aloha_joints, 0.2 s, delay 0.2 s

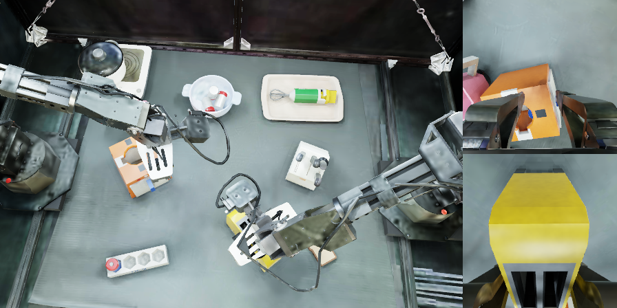R joints 26 15 16 -24 54 89, -122 -70 63, 25 23 -94, -66 75 0, 48. L joints -2 -1 23 7 68 -24, 15 146 127, 11 -1 -99, -94 -33 -10, 36. Camera -305 -25 877, 41 1 -91, 7 -100 2
[-0.035, -0.015, 0.401, 0.120, 1.181, -0.426, 0.60, 0.449, 0.263, 0.286, -0.421, 0.950, 1.553, 0.80]

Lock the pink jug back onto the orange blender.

[0.142, 0.043, 0.268, 0.079, 1.316, -0.107, 0.60, 0.449, 0.263, 0.286, -0.421, 0.950, 1.553, 0.06]
